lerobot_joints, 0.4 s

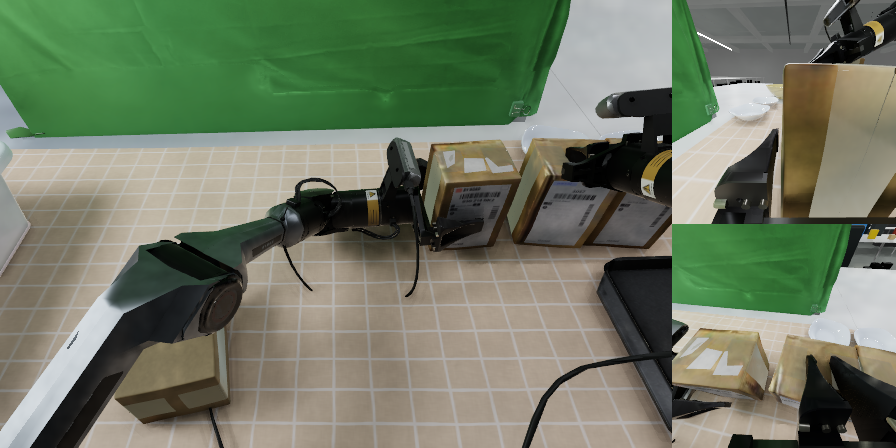R joints -15 96 -51 -63 -22 53, 461 -324 152, 87 14 -48, 16 -99 -1, 22. L joints -29 163 -129 70 -61 -55, 459 -178 73, 8 -100 2, -100 -8 0, 99. Camera 14 1 519, 67 2 -75, 0 -100 -2
{"right_j1.pos": -14.7, "right_j2.pos": 96.3, "right_j3.pos": -51.5, "right_j4.pos": -63.4, "right_j5.pos": -21.6, "right_j6.pos": 53.1, "right_grip.pos": 22, "left_j1.pos": -29.0, "left_j2.pos": 163.3, "left_j3.pos": -129.2, "left_j4.pos": 70.4, "left_j5.pos": -60.7, "left_j6.pos": -54.5, "left_grip.pos": 99}

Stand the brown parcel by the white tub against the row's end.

{"right_j1.pos": -14.7, "right_j2.pos": 96.3, "right_j3.pos": -51.5, "right_j4.pos": -63.4, "right_j5.pos": -21.6, "right_j6.pos": 53.1, "right_grip.pos": 22, "left_j1.pos": -22.4, "left_j2.pos": 152.2, "left_j3.pos": -105.6, "left_j4.pos": 70.2, "left_j5.pos": -67.2, "left_j6.pos": -44.9, "left_grip.pos": 100}
